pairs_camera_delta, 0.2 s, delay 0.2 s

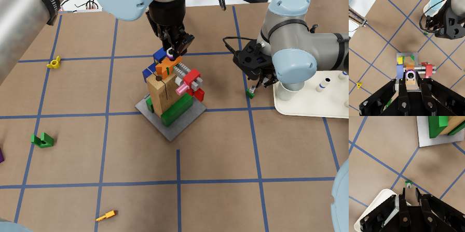R 256 -112 822, 4 41 91, -58 -73 36, 33. L -6 -163 644, 7 44 90, 67 64 -37, 31. Camera 809, -4 -41 -91

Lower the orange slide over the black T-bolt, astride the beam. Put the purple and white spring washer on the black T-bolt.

R: position x=+0 y=+0 z=+0 grip=+1 | L: position x=+0 y=+3 z=+6 rotation rx=-0.1 ry=+0.0 rz=+0.0 grip=-31
